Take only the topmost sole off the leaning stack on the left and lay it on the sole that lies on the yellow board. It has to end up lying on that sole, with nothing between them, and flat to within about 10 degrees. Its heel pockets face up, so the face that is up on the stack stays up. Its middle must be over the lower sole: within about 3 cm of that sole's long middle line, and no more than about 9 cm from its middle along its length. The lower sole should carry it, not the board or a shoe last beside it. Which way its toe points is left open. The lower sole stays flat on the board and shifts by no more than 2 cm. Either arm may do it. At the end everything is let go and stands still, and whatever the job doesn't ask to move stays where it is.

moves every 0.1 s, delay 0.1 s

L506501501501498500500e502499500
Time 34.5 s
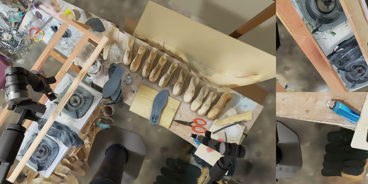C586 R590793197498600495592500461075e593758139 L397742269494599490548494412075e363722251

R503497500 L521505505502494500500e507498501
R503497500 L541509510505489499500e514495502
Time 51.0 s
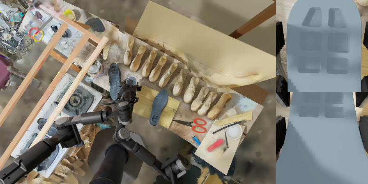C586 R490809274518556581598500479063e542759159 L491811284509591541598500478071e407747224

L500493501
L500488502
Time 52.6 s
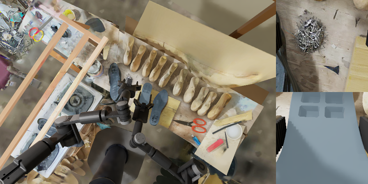C586 R519820263522555580596501472063e568761152 L491805284509591541598500478072e407745225

R560516470498503499490e548491479
R527506488e520496491
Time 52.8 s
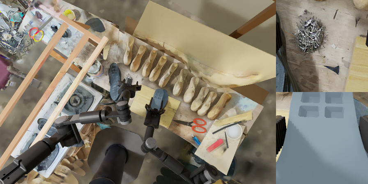C586 R536825255525556578595500469063e581759147 L491805284509591541598500478072e407745225

R506501498
hold
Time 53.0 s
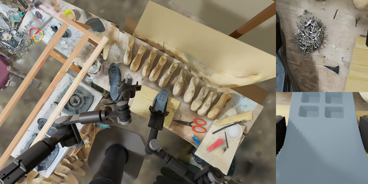C586 R540826253526557578595500468063e585758145 L491805284509591541598500478072e407745225

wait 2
R500503500
R500507500
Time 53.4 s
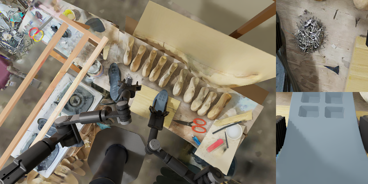C586 R540826253526557578595500468063e585758145 L491805284509591541598500478072e407745225

R500507500
R499506499
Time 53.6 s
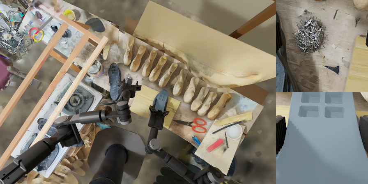C586 R540826253526556578595500468063e585758145 L491805284509591541598500478072e407745225

R500506499
R500505499
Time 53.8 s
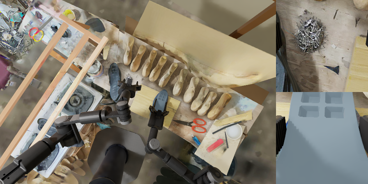C586 R540828253526556578595500468063e584759145 L491805284509591541598500478072e407745225

R500503500
R499501500500500500514
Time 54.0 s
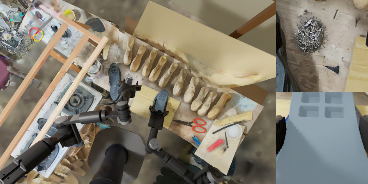C586 R540829253526556578595500468063e584759144 L491805284509591541598500478072e407745225

R499501500500500500514
R500500500500500500511
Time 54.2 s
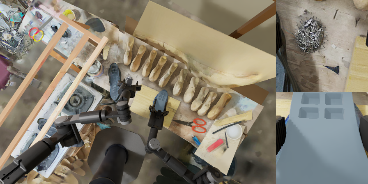C586 R540829253526556578595500468067e584759144 L491805284509591541598500478072e407745225

hold
hold
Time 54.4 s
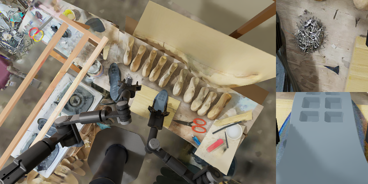C586 R540829253526556578595500468073e584759144 L491805284509591541598500478072e407745225

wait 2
R499496498
R499491497
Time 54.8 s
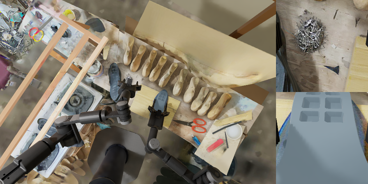C586 R540828253526556578595500468073e584759144 L491805284509591541598500478072e407745225

R499488497
R499488496
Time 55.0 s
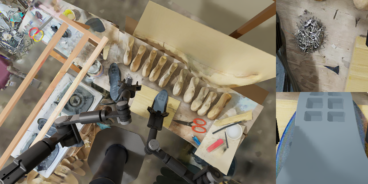C586 R539827252526557578595500469073e584759144 L491805284509591541598500478072e407745225

R499493497
R500498500
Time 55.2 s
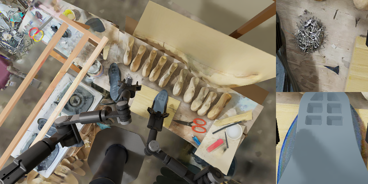C586 R538825251526557578595500469073e585758144 L491805284509591541598500478072e407745225

hold
hold
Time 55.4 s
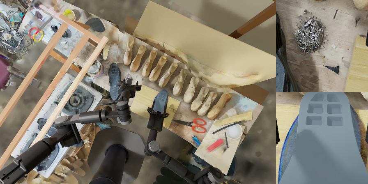C586 R538824251526557578595500469073e585758145 L491805284509591541598500478072e407745225

R497491499e502495505
R491472496501500502500e507481518
R487454491502499502500e512464530
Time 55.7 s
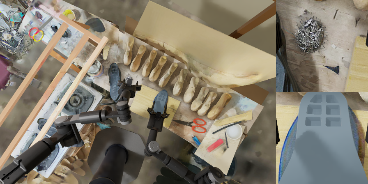C586 R538822250526557578595501468073e586756147 L491805284509591541598500478072e407745225

R491447485e513454536
R498453482501499498500e511454532
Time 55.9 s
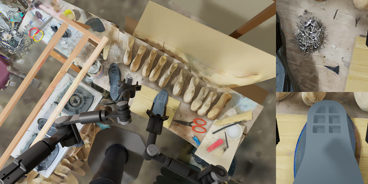C586 R536813247525557578595502468073e589748153 L491805284509591541598500478072e407745225

R502468487500499497500e507467521
R501485498e503486508
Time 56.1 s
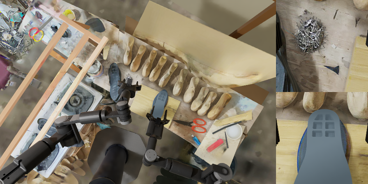C586 R536804243526557578595501468073e591740158 L491805284509591541598500478072e407745225

R500495501
hold
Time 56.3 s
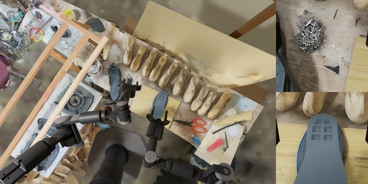C586 R536802242526556578595500468073e591737160 L491805284509591541598500478072e407745225

hold
hold
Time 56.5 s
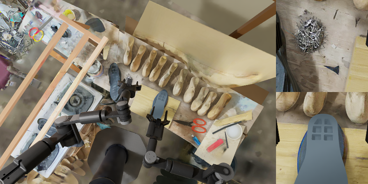C586 R536802242526556578595500468073e591737160 L491805284509591541598500478072e407745225

hold
hold
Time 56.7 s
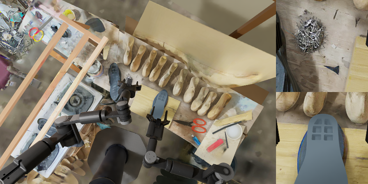C586 R536802242526556578595500468073e591737160 L491805284509591541598500478072e407745225

hold
hold
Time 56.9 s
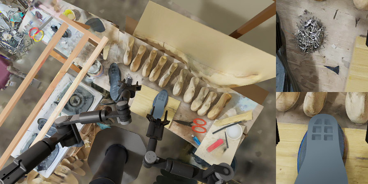C586 R536802242526556578595500468073e591737160 L491805284509591541598500478072e407745225

hold
hold
